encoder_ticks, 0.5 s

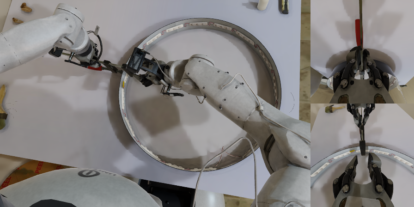R joints -24 -61 3 -77 -33 -26 8, 451 77 107, 16 89 -42, 98 -20 -4, 31. L joints -6 -56 22 -75 -148 52 53, 484 252 94, 3 14 -99, 98 -18 1, 2. Camera 174 -185 845, 22 23 -95, 15 -97 -20
1774,1357,2080,1171,1675,1751,2138,31,1978,1411,2299,1191,365,2641,2652,2

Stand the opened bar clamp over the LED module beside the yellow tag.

1754,1275,2080,1268,1615,1737,2095,32,1968,1395,2354,1209,383,2625,2592,0
